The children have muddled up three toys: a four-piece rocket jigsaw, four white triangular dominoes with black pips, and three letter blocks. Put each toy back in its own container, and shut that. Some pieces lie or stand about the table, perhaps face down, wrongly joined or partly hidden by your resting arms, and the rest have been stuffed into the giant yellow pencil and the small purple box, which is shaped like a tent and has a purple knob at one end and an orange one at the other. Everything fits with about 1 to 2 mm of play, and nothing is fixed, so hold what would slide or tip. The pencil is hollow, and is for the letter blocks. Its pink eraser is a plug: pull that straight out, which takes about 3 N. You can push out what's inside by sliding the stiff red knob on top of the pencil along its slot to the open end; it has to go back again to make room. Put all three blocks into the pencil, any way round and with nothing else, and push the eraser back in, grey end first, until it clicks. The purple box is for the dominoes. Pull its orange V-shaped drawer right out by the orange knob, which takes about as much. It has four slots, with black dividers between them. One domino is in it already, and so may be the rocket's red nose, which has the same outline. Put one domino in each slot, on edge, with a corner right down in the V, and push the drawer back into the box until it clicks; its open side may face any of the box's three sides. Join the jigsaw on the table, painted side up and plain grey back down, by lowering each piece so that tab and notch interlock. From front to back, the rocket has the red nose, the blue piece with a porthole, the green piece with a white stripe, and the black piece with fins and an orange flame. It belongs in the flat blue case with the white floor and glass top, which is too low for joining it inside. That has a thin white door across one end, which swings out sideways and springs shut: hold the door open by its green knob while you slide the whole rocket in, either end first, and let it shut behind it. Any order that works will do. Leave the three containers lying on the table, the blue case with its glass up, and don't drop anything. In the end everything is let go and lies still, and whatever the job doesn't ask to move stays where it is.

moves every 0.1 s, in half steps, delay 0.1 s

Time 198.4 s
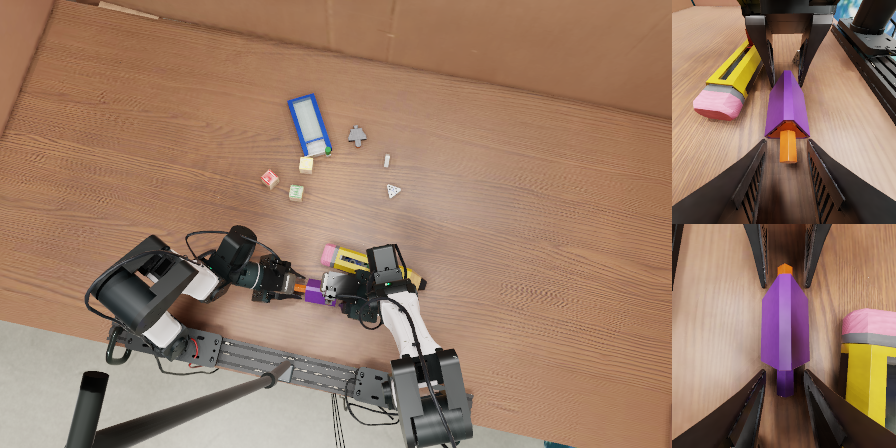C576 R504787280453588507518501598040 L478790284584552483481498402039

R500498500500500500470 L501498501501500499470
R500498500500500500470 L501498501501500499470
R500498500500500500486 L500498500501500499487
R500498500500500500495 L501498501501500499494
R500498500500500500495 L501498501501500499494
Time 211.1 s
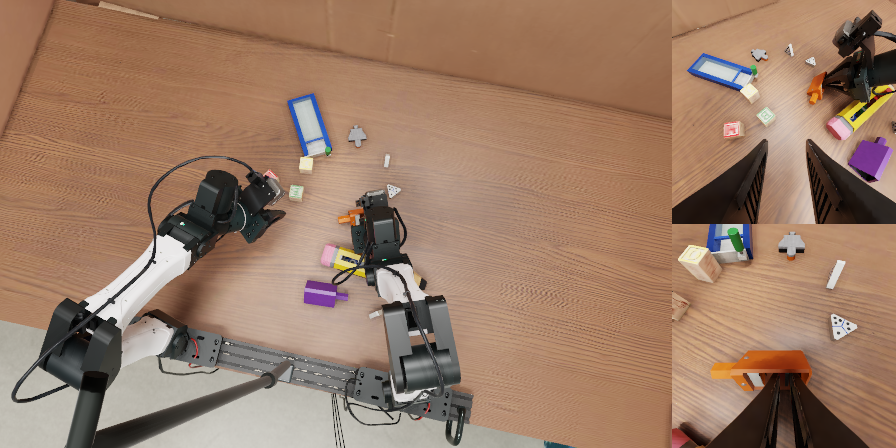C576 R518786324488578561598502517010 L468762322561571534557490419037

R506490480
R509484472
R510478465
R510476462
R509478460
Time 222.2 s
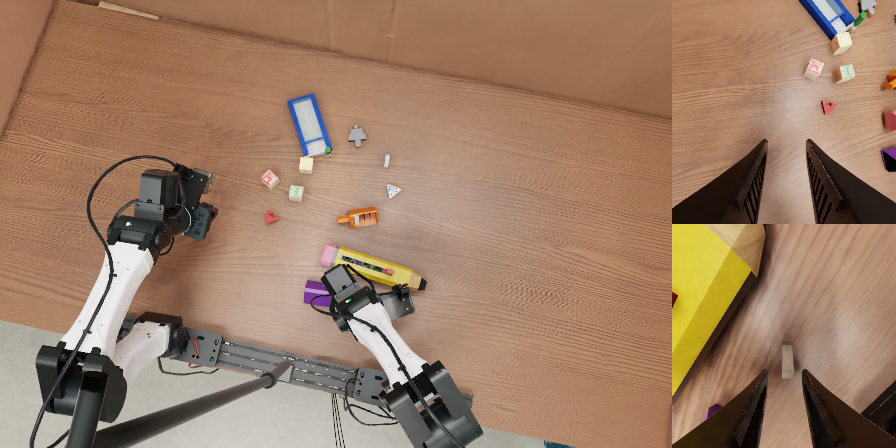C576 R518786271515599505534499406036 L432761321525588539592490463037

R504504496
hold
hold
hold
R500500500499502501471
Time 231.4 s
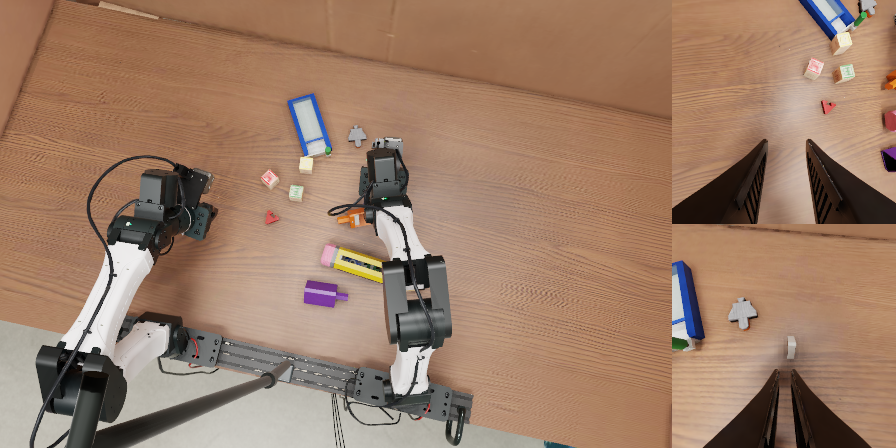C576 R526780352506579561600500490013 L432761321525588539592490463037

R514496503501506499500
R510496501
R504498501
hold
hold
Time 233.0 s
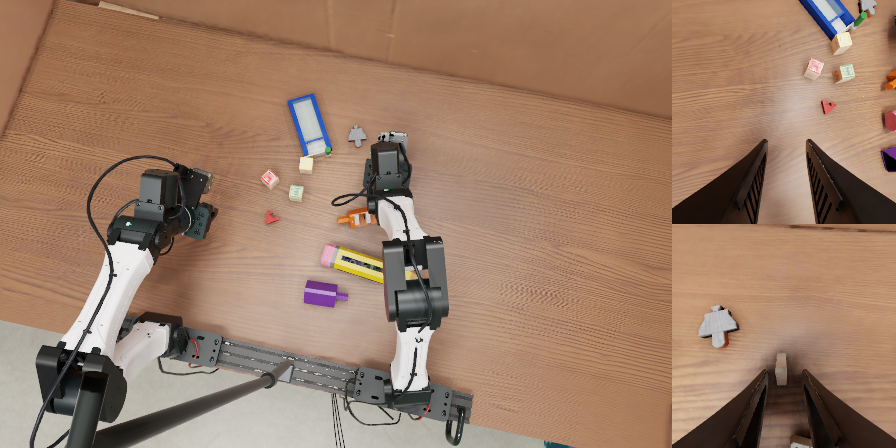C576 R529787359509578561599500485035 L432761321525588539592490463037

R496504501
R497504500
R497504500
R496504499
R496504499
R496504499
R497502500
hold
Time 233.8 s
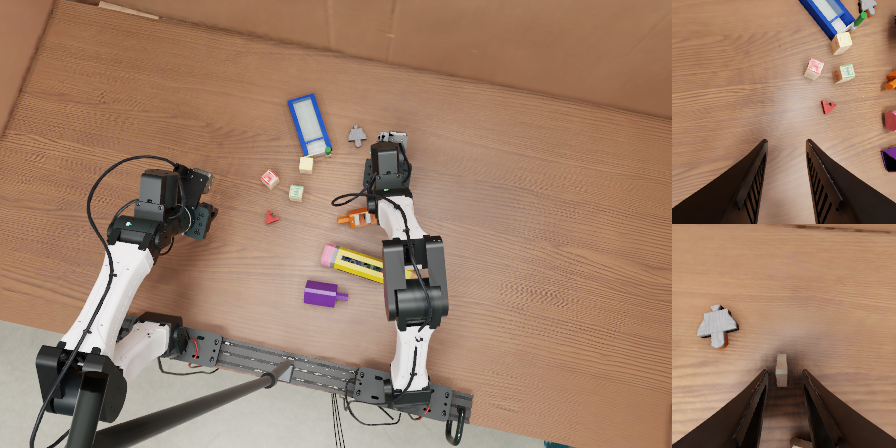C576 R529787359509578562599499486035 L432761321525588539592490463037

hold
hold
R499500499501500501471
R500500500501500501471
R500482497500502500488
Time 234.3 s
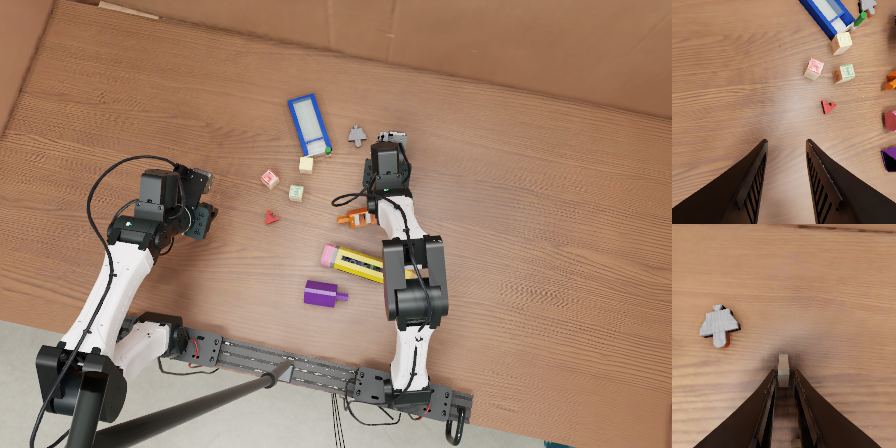C576 R529787359508578562599500487014 L432761321525588539592490463037

R501464496
R493434473500496500500
R483408449503492500500
R472396412507482501500
R464402381507476501500
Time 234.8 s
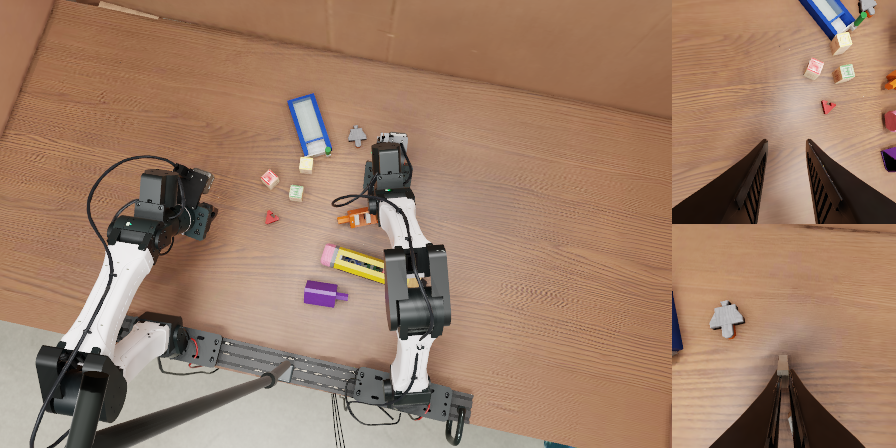C576 R529781354508580560599499488009 L432761321525588539592490463037

R456438355503470503500
R446466346500466503500
R443500346499466501500
R444520347501466501500
R453544381501472501500
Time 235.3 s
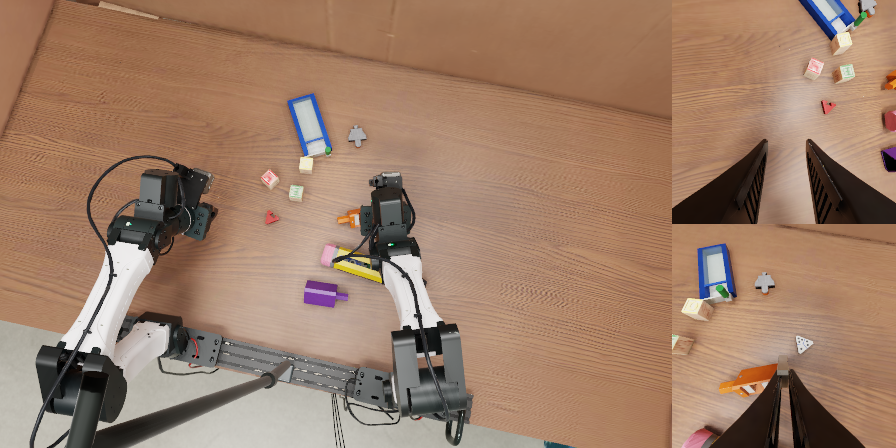C576 R523771327497579562600501505009 L432761321525588539592490463037

R459558411499476501500
R469556457497486500500
R476550484497492500500
R484536493
R492528483493496499500
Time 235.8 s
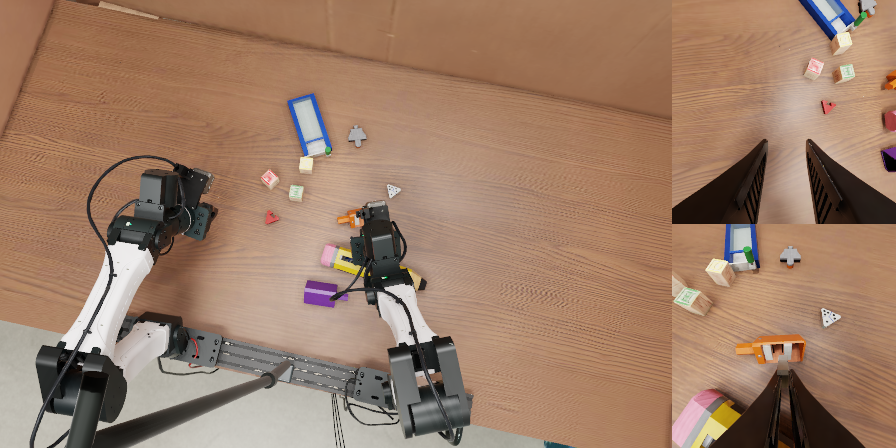C576 R517779317489577563599501515009 L432761321525588539592490463037

R493514482
R493510482
R493510482
R493510482
R494510483
R496504490
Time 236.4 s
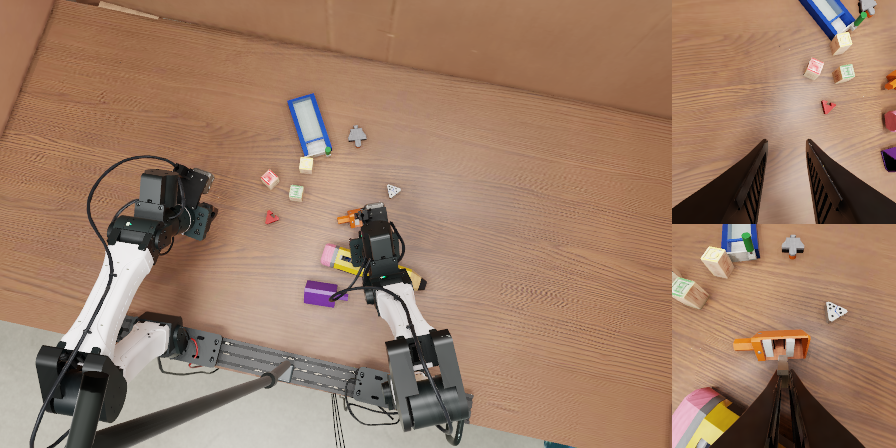C576 R517782316489578561599501516009 L432761321525588539592490463037

R497500494
hold
hold
R499494501
R500494503
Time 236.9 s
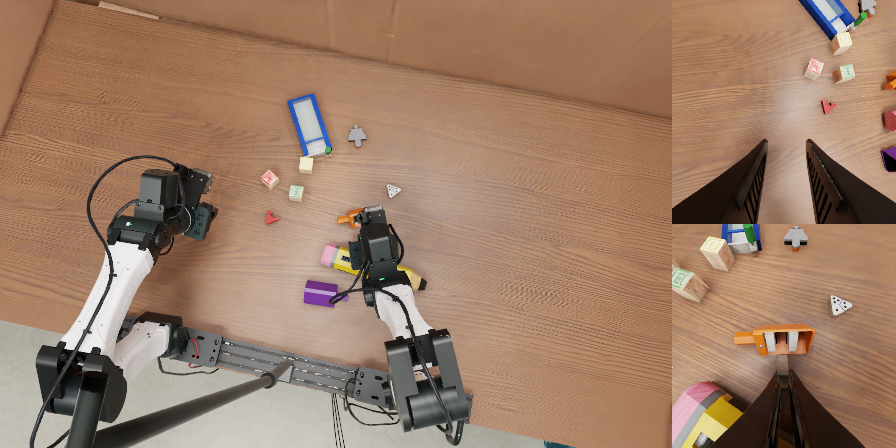C576 R516782315489579560599501517009 L432761321525588539592490463037

R500494503
hold
hold
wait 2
R500500506501496501500
R499500513501492501500
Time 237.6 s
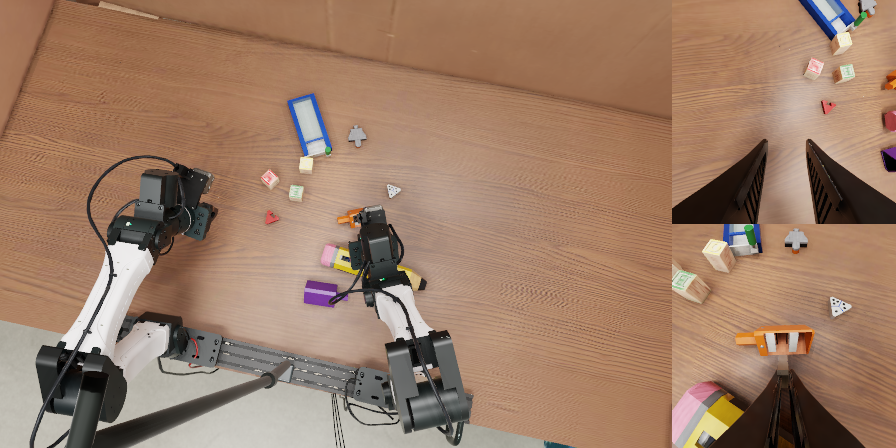C576 R516782315489579560599501517009 L432761321525588539592490463037

R498504518500494500500
R497506525
R498508533
R498506538
R498502533
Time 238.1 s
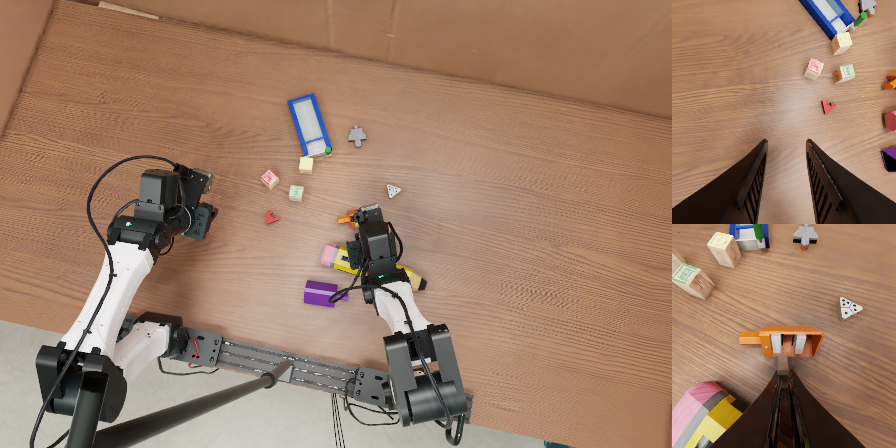C576 R515783316486580559598501521009 L432761321525588539592490463037

R500500525
R501498521
R501498521
R501498521
R503498514
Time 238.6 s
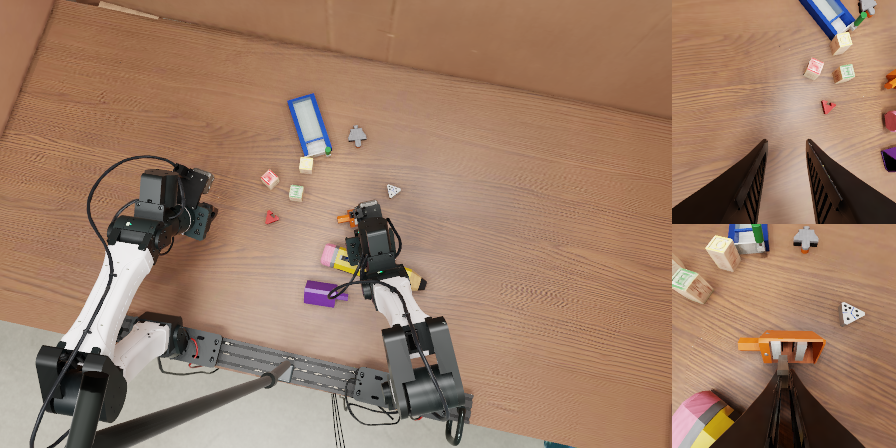C576 R514784318486579559598502521009 L432761321525588539592490463037

R504498510
R506500506
R504500504
hold
hold
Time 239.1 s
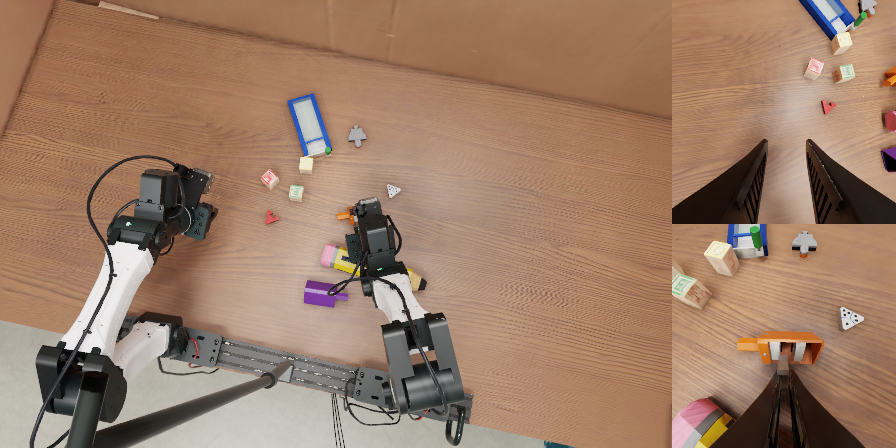C576 R514784319486579560598502521009 L432761321525588539592490463037

hold
R503500509500504500500
R503500517500508500500
R503500514500508500500
R503500506500506500500
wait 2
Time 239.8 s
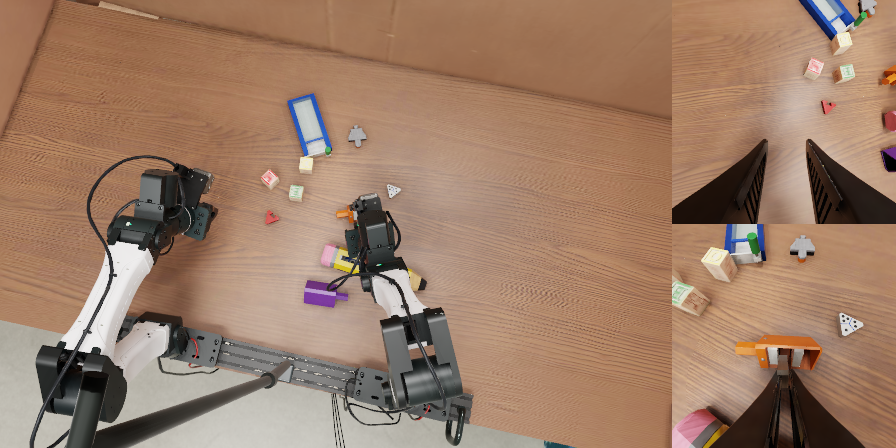C576 R514783321487579560598502519009 L432761321525588539592490463037

hold
R501502501500510500500
R500502506500514500500
R499502504500510500500
R497500503500506500500
R494498500
R492498500
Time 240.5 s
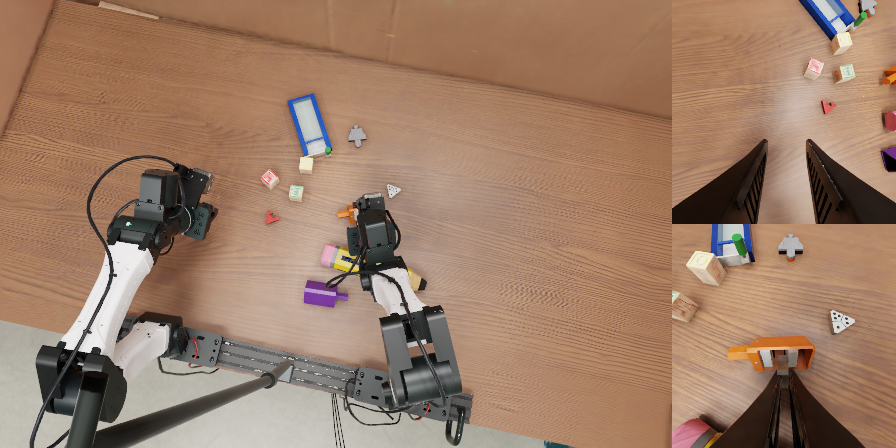C576 R516784322491579561599502513009 L432761321525588539592490463037

R492500500
R492500497
R492502497
R494500497
hold
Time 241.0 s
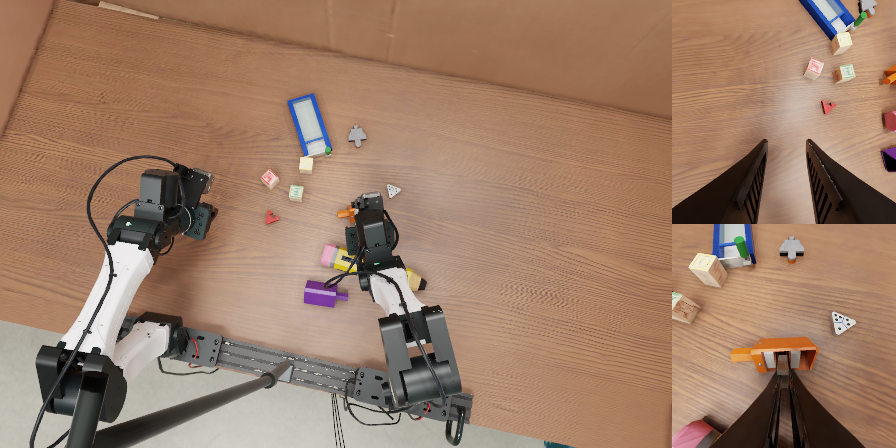C576 R515783322491578561599502513009 L432761321525588539592490463037

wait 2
R500506503
R500508506
R500512508
R500510511
R500506511
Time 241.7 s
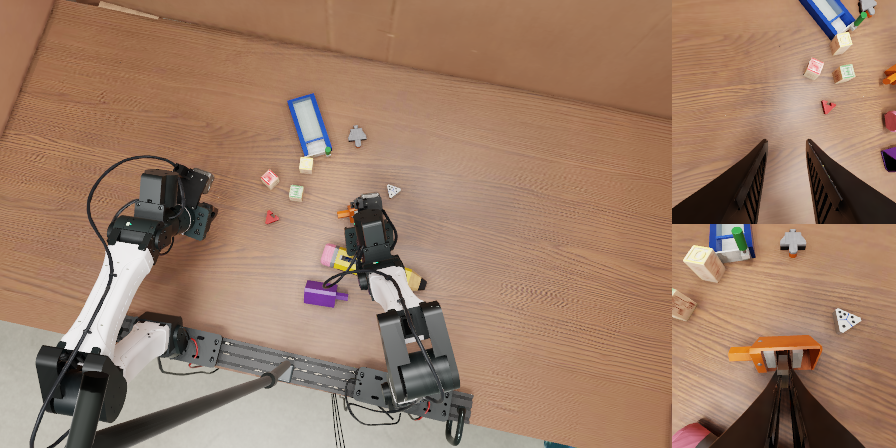C576 R515785323491579560599502513009 L432761321525588539592490463037

R500502508
R500498506
R501498504
R501498504
R501498504
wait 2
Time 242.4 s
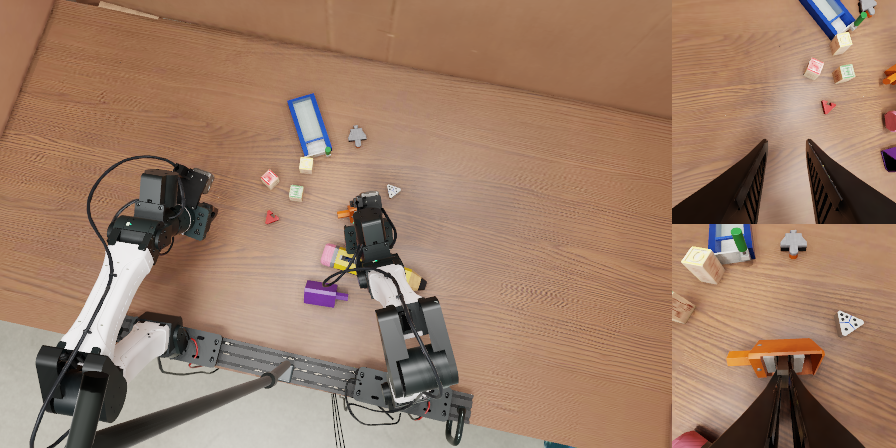C576 R515786324491579561599502513009 L432761321525588539592490463037

hold
R500500500501500499512
R500500500501500499512
R501502499499500499508
R503502497
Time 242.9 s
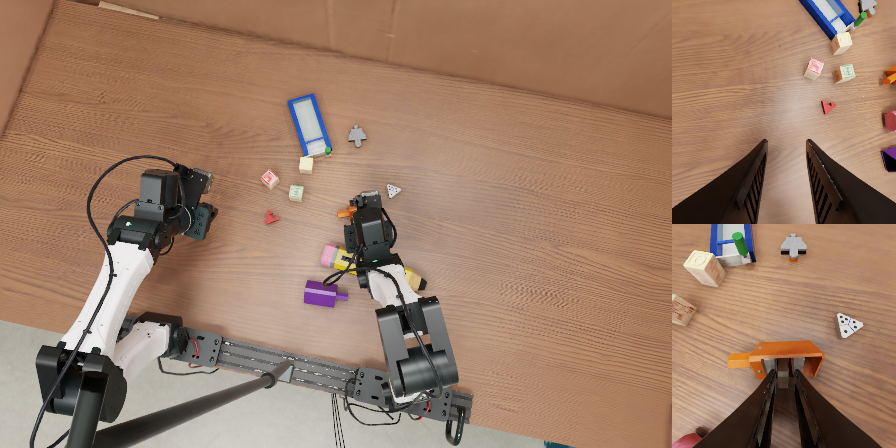C576 R514785324491578562599502513020 L432761321525588539592490463037

hold
hold
hold
hold
hold
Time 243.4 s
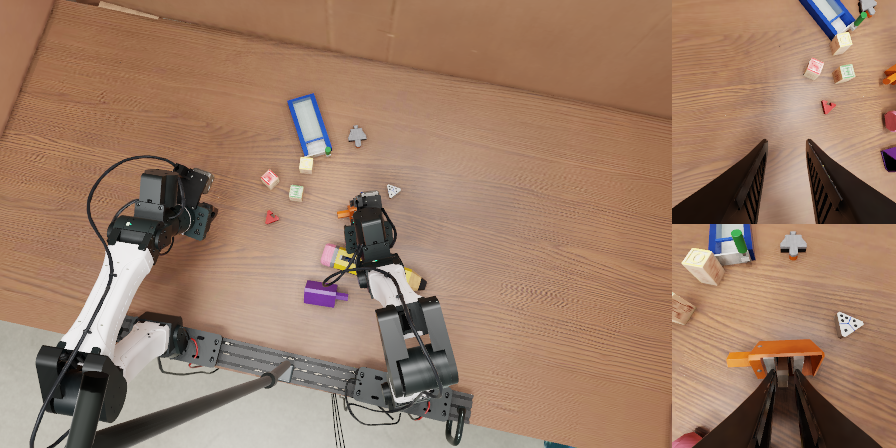C576 R515786324491579561599502513020 L432761321525588539592490463037

hold
R501492487
R503484475
R503462472
R503444472
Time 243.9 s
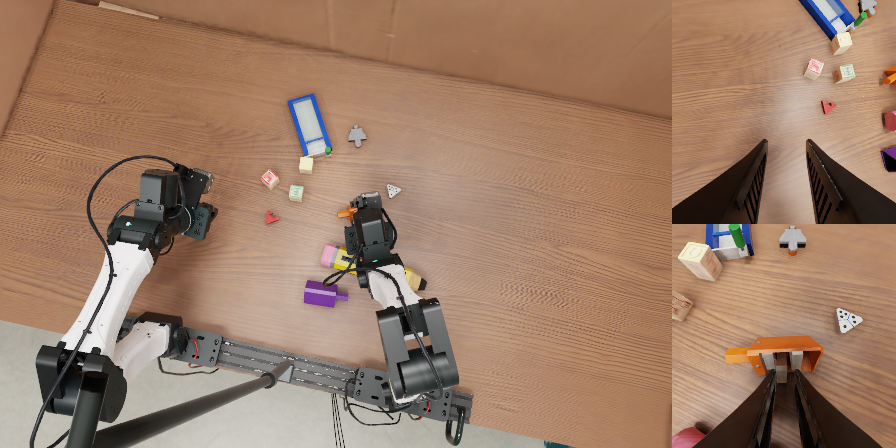C576 R515785322492580560599501512020 L432761321525588539592490463037

R516444479497484497500
R526450489490468496500
R535462516484444496500
R537468537486424500500
R535484544490408507500
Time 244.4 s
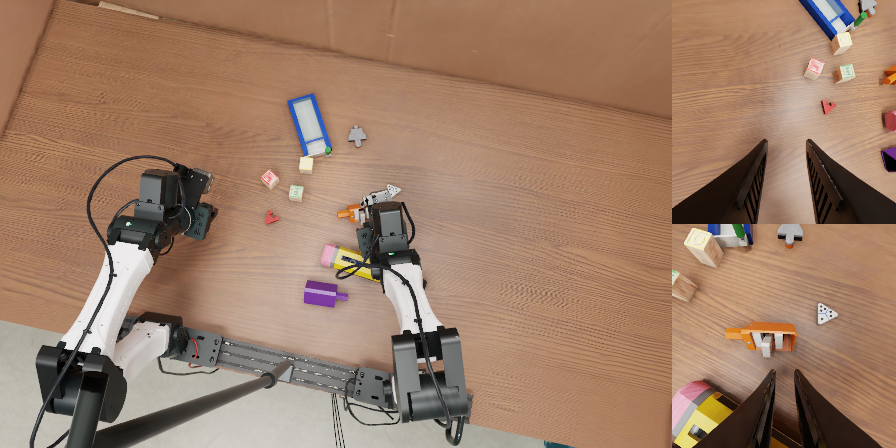C576 R523777320489587548597499525020 L432761321525588539592490463037

R531502537490398516500
R531502537507396530500
R531494545522398543500
R534488548542408551500
R534486551558418558500
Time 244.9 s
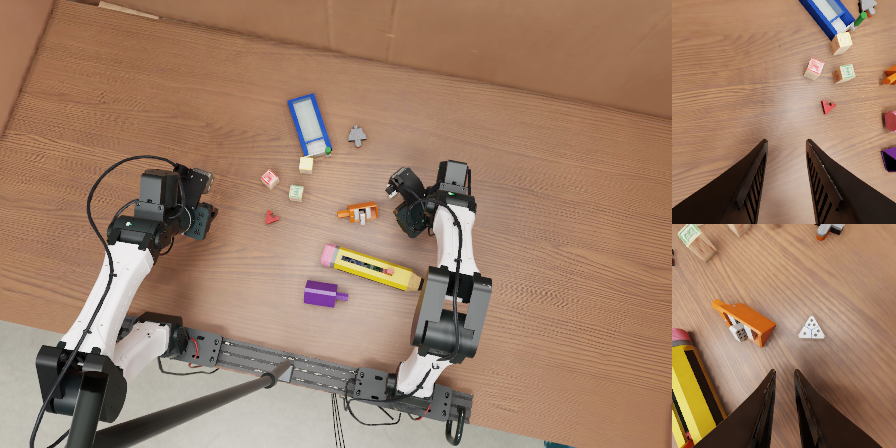C576 R537779328458588523570516569020 L432761321525588539592490463037

R528486551572434558500
R525488554580450558500
R491496542563466544500
R463506537547480530500
R462498524528490520500
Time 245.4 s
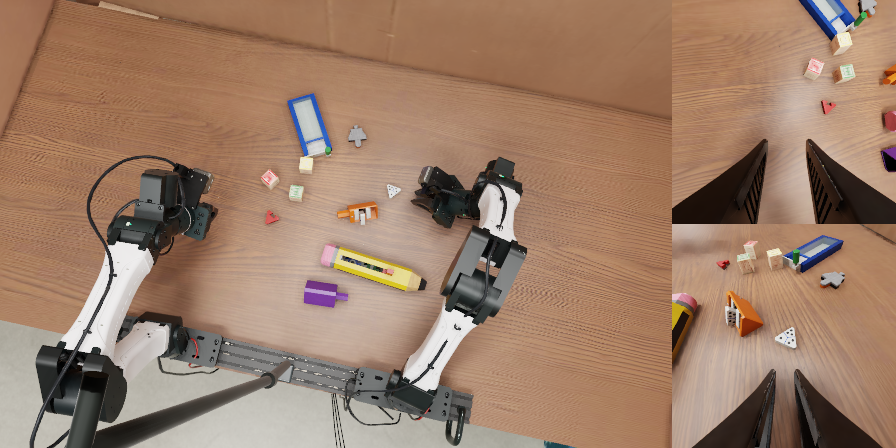C576 R546783336427563528539505592020 L432761321525588539592490463037

R465492507511494517500
R472498494501496516500
R479500493500498514500
R479502493499500513500
R479502493499500513500
